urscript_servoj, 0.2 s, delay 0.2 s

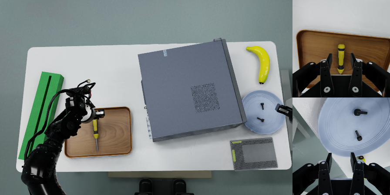R joints 59 -46 -8 35 -59 33 13, 463 -491 77, 48 6 -87, 29 93 23, 41. L joints -74 31 10 -53 29 -49 39, 425 319 75, 4 1 -100, 15 -99 0, 47. Camera 211 45 1252, 25 3 -97, 0 -100 -3
servoj([1.0327, -0.8100, -0.1443, 0.6098, -1.0329, 0.5825, 0.2296]) # right
rq_move(138) # right
servoj([-1.2854, 0.5493, 0.1679, -0.9221, 0.4980, -0.8598, 0.6822]) # left
rq_move(119) # left

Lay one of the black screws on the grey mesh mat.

servoj([1.1227, -0.7610, -0.1031, 0.8054, -0.7765, 0.7005, -0.3282]) # right
rq_move(127) # right
rq_move(117) # left
